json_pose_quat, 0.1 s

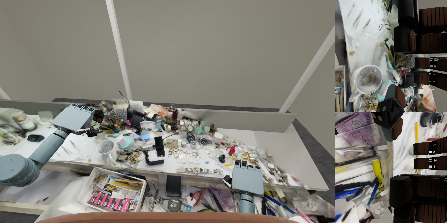R 376 -338 37, 12 -28 -95, -68 68 -29, 40, tips -74 -73 108, -79 -121 115, -57 -135 114, -14 -82 62, 5 -92 52. L 508 330 251, 25 3 -97, 96 11 25, 36, tips -73 78 104, -75 121 111, -53 135 111, -12 83 62, 8 92 53. Base. Camera 57 0 698, 78 1 -63, 1 -100 -1
{"right": {"position": [0.376, -0.338, 0.037], "rotation": [0.004, -0.370, 0.916, -0.156], "gripper": 0.040, "thumb": [-0.074, -0.073, 0.108], "index": [-0.079, -0.121, 0.115], "middle": [-0.057, -0.135, 0.114], "ring": [-0.014, -0.082, 0.062], "little": [0.005, -0.092, 0.052]}, "left": {"position": [0.508, 0.330, 0.251], "rotation": [0.085, 0.659, 0.741, 0.094], "gripper": 0.036, "thumb": [-0.073, 0.078, 0.104], "index": [-0.075, 0.121, 0.111], "middle": [-0.053, 0.135, 0.111], "ring": [-0.012, 0.083, 0.062], "little": [0.008, 0.092, 0.053]}, "base": [0.000, 0.000, 0.000]}

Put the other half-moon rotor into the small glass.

{"right": {"position": [0.386, -0.338, 0.034], "rotation": [0.073, -0.421, 0.879, -0.213], "gripper": 0.041, "thumb": [-0.073, -0.074, 0.107], "ring": [-0.014, -0.081, 0.062], "little": [0.005, -0.092, 0.053]}, "left": {"rotation": [0.085, 0.659, 0.742, 0.095], "index": [-0.074, 0.121, 0.111]}}
